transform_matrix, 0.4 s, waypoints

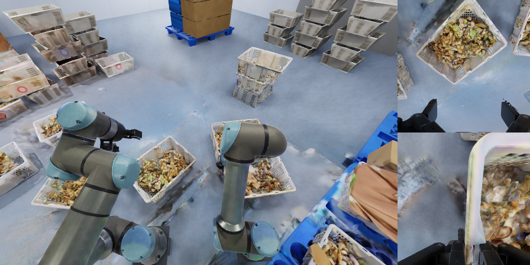R 456 -195 149, -21 -2 -98, 11 -99 0, 15. L 376 313 703, 45 2 -89, 1 100 2, 88. Camera -41 8 1238, 63 -1 -78, -3 -100 -1
right matrix: 0.972 0.108 -0.209 0.456 0.105 -0.994 -0.025 -0.195 -0.210 0.002 -0.978 0.149; gripper: 0.015
left matrix: -0.891 0.006 0.455 0.376 0.015 1.000 0.017 0.313 -0.455 0.022 -0.890 0.703; gripper: 0.088

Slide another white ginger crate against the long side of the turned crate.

right matrix: 0.973 0.098 -0.209 0.459 0.096 -0.995 -0.023 -0.189 -0.210 0.003 -0.978 0.149; gripper: 0.000
